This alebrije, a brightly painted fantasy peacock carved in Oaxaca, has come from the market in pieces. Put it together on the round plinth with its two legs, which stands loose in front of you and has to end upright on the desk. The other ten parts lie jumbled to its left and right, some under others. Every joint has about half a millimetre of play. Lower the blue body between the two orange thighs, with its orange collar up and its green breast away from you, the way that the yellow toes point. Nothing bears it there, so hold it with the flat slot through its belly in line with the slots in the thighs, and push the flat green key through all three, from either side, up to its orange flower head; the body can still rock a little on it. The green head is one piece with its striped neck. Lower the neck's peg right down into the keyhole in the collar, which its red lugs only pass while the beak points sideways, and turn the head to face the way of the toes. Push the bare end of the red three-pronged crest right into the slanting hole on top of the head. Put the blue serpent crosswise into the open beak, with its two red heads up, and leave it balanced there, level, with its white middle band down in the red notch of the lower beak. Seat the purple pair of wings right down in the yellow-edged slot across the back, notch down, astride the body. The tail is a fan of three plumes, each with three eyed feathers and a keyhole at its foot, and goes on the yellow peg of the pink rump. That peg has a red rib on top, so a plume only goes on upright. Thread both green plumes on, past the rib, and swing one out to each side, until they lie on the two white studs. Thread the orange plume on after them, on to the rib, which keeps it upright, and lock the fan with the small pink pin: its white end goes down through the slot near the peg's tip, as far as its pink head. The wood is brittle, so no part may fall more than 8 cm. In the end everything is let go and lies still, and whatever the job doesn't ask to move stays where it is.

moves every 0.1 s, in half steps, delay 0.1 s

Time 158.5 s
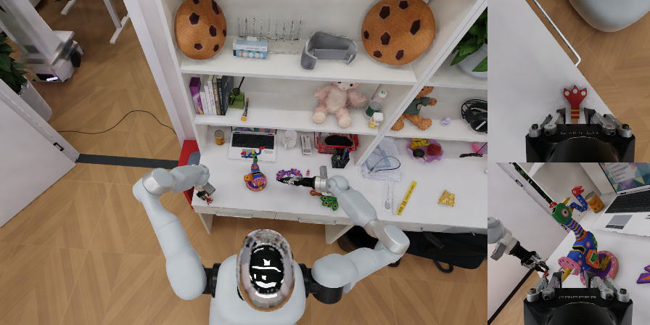C560 R546817408412538528548566558035e641759306 L442859395499600500432500426030e414710349

L500502500500500500470
L500502498500500500481
L500502498500500500488
L500502498500500500488
L500502498500500500488
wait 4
L502484500
L502464500
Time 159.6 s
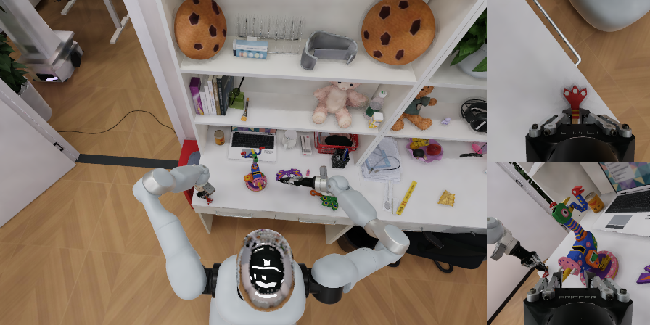C560 R546817408412538528548566558035e641759306 L442859395499600501432500426013e414710348

L518438509499496488490
L535426514499492478490
L549428524499488470490
L561434527498488466490
L556440531500486466490e457514472
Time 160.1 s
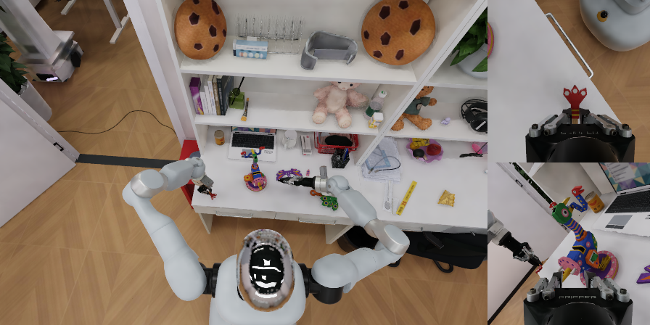C560 R546817408412538528548566558035e641759306 L451844397517599499438510422013e407705343

L558442533500486464490e459520474
L559446529498486462490
L557448529498488464490
L556448531500488464490
L556448531500486464490
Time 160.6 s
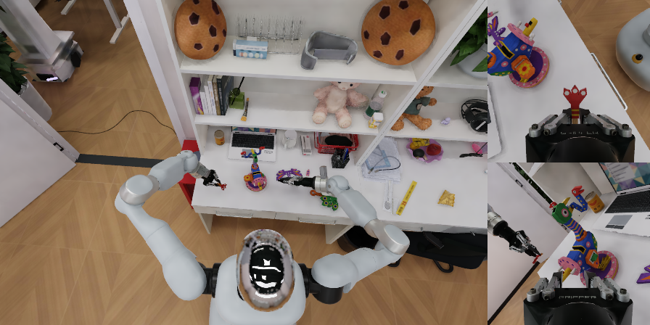C560 R546817408412538528548566558035e641759306 L467830404548588502454527415013e399710338

L555446529498486464490
L557446529498486464490
L557448529500486464490e482540491
L557448529500488464490e482544491
L557446529498488464490
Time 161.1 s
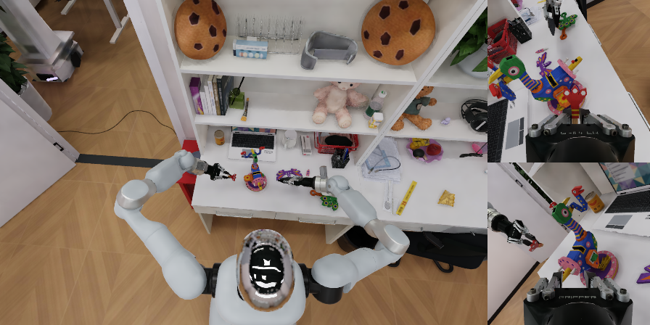C560 R546817408412538528548566558035e641759306 L483817411574567509477537410013e396717336

L558444531498486464490
L557446529500486464490
L557448525500488464490e494546496
L557446525498488464490e496552496
L555444529498486462490
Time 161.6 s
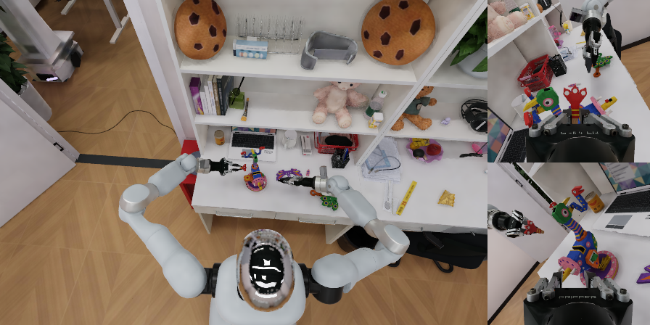C560 R546817408412538528548566558035e641759306 L499804418590540518501540408013e395727336

L557444529500486464490
L559450525498488464490
L551460520499492468490e512556503
L535476518499492478490e508558498
L523482521499492484490
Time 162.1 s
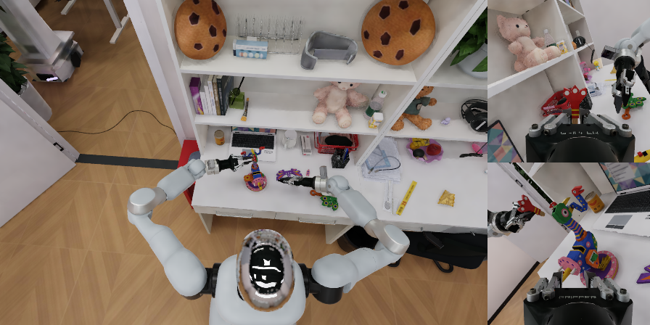C560 R546817408412538528548566558035e641759306 L513792425595511528523534409013e397739337

L521480515501496486490
L514484509502498490490
L504498510e504530494
L502502510502498496490e504536492
L500508510
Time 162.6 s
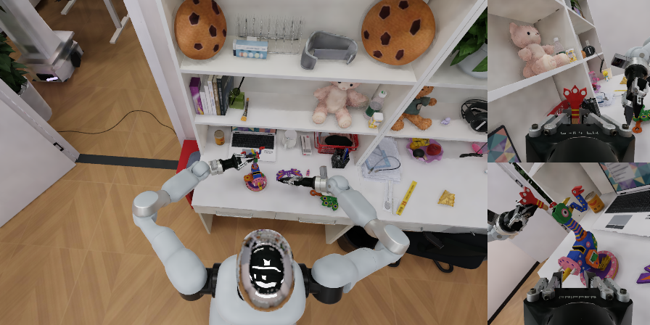C560 R546817408412538528548566558035e641759306 L516791428595504531528532410013e399746337

L502508508
L502504510500500496490
L500502506e504530494
L500500504e500524490
L498494504
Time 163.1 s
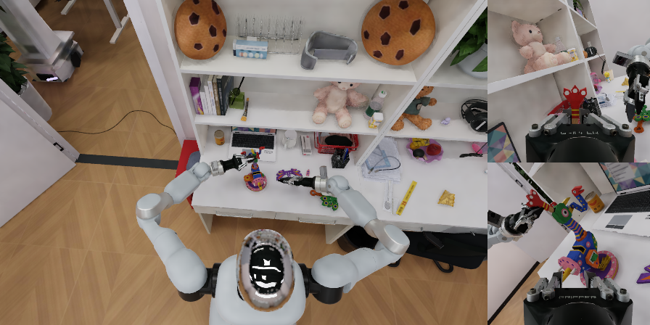C560 R546817408412538528548566558035e641759306 L517793429595502531529531410013e401752337

L498494504
L498496502
L500494502
L500494500
L500496500
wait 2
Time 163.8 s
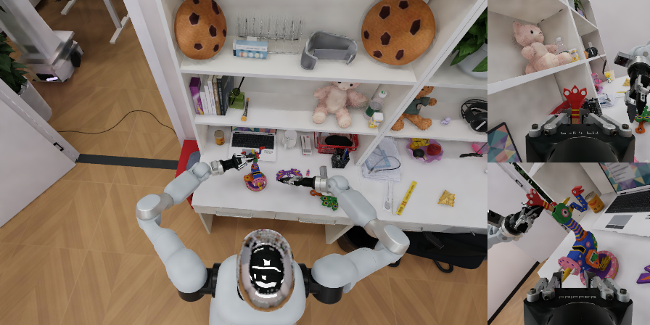C560 R546817408412538528548566558035e641759306 L517793429595501532530531410013e401753336

hold
L498500502
L496500502502500498490
L496502504
L500510502e504526492
L500512502e504530490
L498514504
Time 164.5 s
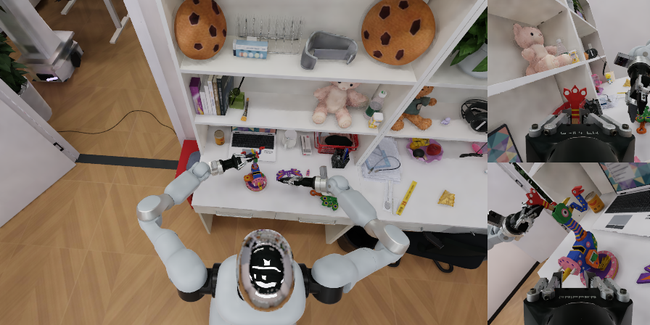C560 R546817408412538528548566558035e641759306 L516793430595500531530532410013e401755336

L498510502
L500506500
L500504498
L500504498
L500504498
L500504498
hold
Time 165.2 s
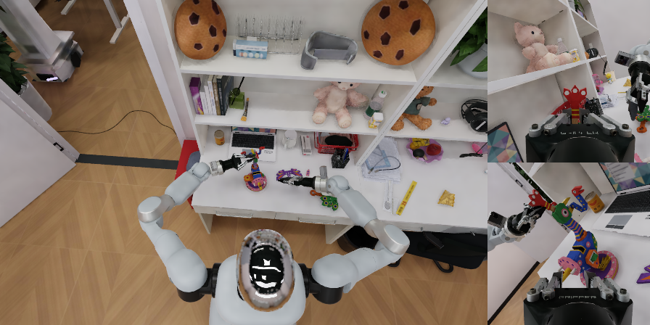C560 R546817408412538528548566558035e641759306 L516794430595500532530532410013e402757335

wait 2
L500502500
L500504502
L500508504
L500510504e508524494
L498512504e508528492
L496512506
